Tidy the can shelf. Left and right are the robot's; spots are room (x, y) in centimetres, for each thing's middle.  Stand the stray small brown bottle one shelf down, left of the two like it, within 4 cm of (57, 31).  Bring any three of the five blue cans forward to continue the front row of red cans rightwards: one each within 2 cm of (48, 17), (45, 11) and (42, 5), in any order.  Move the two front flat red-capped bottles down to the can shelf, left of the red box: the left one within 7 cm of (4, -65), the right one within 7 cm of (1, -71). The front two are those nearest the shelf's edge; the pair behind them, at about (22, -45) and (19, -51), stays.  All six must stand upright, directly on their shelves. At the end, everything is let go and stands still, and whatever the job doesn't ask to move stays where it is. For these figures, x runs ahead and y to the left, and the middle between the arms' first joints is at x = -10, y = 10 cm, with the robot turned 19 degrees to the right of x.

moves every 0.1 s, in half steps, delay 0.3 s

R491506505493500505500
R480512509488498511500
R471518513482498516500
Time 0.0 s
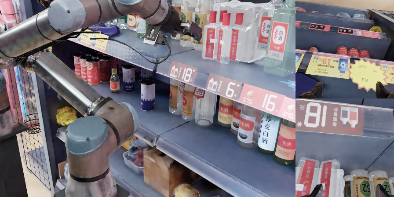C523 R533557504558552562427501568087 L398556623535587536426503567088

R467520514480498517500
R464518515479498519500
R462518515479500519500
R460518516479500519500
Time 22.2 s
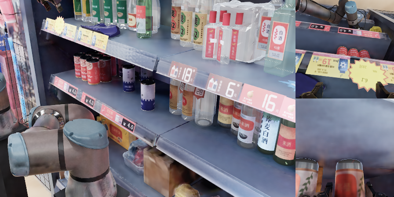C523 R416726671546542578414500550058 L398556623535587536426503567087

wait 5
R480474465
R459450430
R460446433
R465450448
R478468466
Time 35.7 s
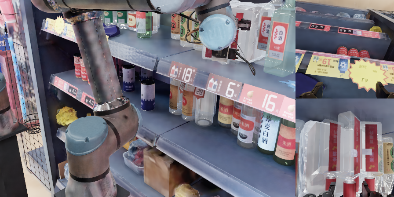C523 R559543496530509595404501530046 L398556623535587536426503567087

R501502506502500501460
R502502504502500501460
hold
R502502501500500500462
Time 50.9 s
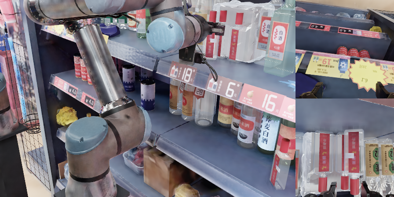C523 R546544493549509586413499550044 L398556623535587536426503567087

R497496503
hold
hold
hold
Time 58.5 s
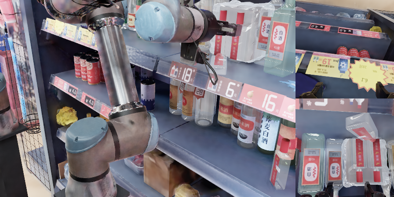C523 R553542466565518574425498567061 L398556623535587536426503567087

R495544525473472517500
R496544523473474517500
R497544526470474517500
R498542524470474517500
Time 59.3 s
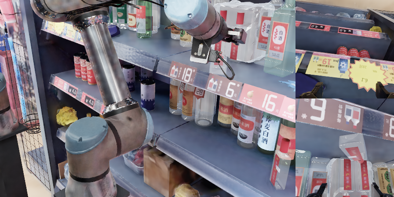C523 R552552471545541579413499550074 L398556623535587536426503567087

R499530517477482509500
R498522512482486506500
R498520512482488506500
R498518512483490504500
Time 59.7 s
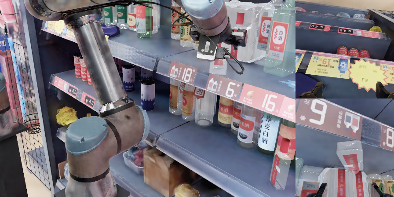C523 R552556474534552578409499541074 L398556623535587536426503567087

R498518512483490504500
R498518509485490506500
R498516509485490506500
R498516509485490506500
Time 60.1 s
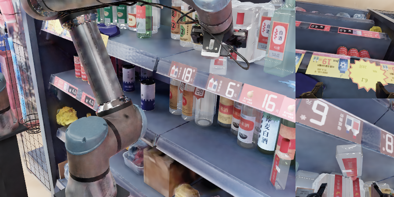C523 R552559476529559576407500536074 L398556623535587536426503567087

R499514507486492504500
R499512507489492504500
R498510506489494504500
R498510506490494502500
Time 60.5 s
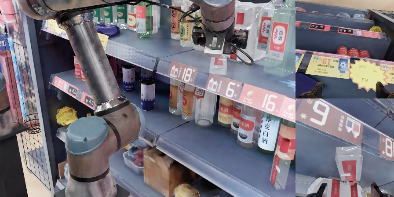C523 R552561477524564573405500532074 L398556623535587536426503567087

R499510504490494502500
R499508504490494502500
R499508504493494502500
R499508504493496502500
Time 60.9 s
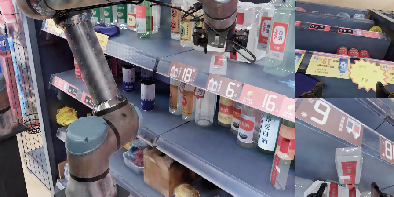C523 R552562478521567571404500529074 L398556623535587536426503567087

R499508504493496502500
R497508503493496502500
R497508503492496501500
R497508503490496502500
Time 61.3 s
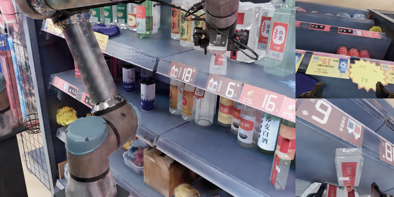C523 R552563478519570569404500527074 L398556623535587536426503567087

R499508504490496502500
R500508503492496504500
R500506503493496502500
R499504502
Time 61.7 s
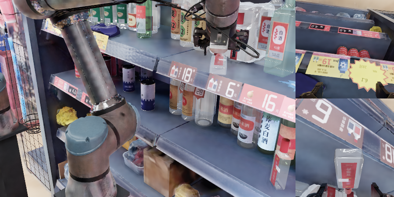C523 R552564479518572567403500525074 L398556623535587536426503567087

hold
hold
hold
hold
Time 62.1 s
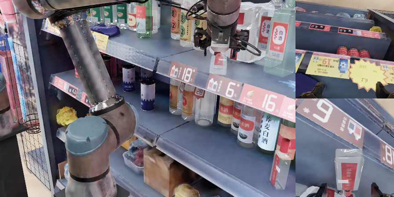C523 R552565479516574565403500524074 L398556623535587536426503567087

hold
R504508508
R504514517
R507522526
R507528532
R507526532
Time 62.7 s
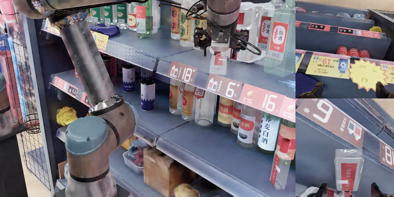C523 R552565480515575565403500523074 L398556623535587536426503567087

R507528535
R507528535
R507530535
R507528535
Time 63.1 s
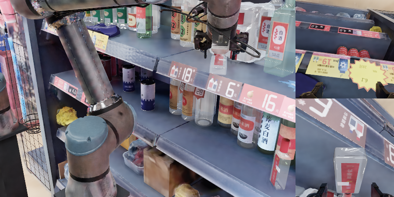C523 R552567483515575564403500523074 L398556623535587536426503567087

R505524528
R504520524
R503516518
R501512514502500501460
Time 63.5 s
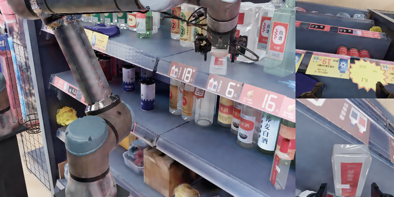C523 R553571487516575564403500523074 L398556623535587536426503567087

R502508510502500501460
R501506506502500501460
R500504503
R500502503500500500460
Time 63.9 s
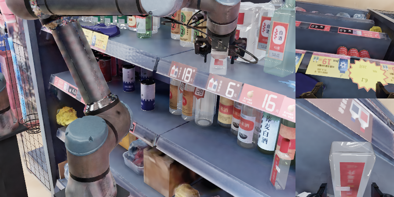C523 R554572489516575565403500523074 L398556623535587536426503567087

R500502503500500500460
R492482472500500500460
R485462443500500500460
R485462443500500500460
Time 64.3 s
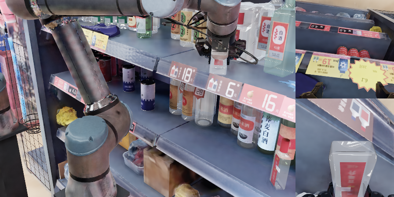C523 R554573489515575565403500523049 L398556623535587536426503567087

R489466454
R493478471
R497488485
R498492493
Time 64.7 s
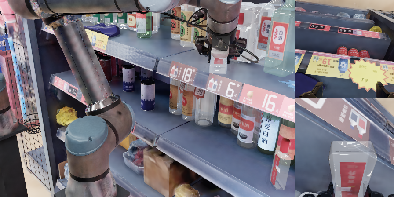C523 R553570485515575565403500523049 L398556623535587536426503567087

R498496496
R498496499
hold
hold
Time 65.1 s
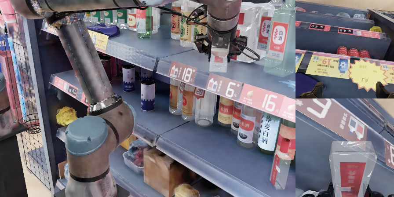C523 R552568482515575565403500523049 L398556623535587536426503567087

hold
hold
hold
R495498491507506498490
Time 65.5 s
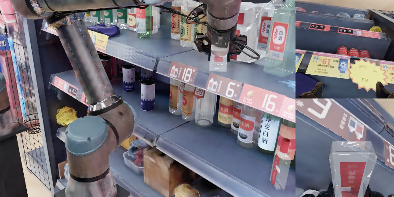C523 R552568482516575565403500523049 L398556623535587536426503567087

R490494481513510497490
R485490472517516496490
R481488466521520494490
R485490472517516496490
R484492469519518495490
R483492467521518494490
R483492465525520492490
